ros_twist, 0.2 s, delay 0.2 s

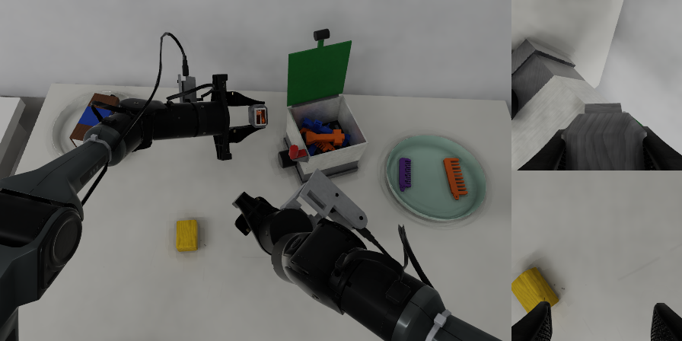R 312 38 111, 29 29 -91, -50 -77 -41, 57. L 543 65 109, 44 -81 -39, 75 10 66, 39. Camera 89 31 688, 50 4 -86, 7 -100 0

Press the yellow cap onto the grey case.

right_twist: {linear: {x: -0.016, y: 0.157, z: -0.053}, angular: {x: -0.47, y: -0.52, z: 0.65}}
right_gripper: {position: 0.058}
left_twist: {linear: {x: 0.000, y: 0.000, z: 0.000}, angular: {x: 0.00, y: 0.00, z: -0.02}}
left_gripper: {position: 0.000}
